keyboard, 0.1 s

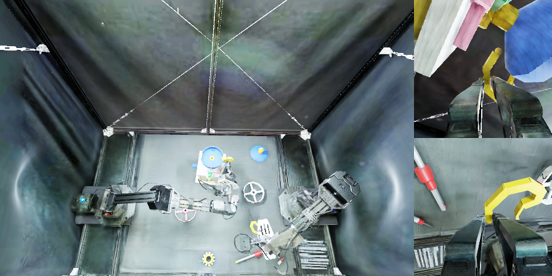R 289 1108 90, 8 96 26, -18 -24 95, 8. L 137 1051 399, -7 5 100, -54 -84 1, 7. Camera 1236, 3 89 46, 100 -3 0

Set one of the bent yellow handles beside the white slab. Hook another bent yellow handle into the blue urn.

R> x8 L> x7
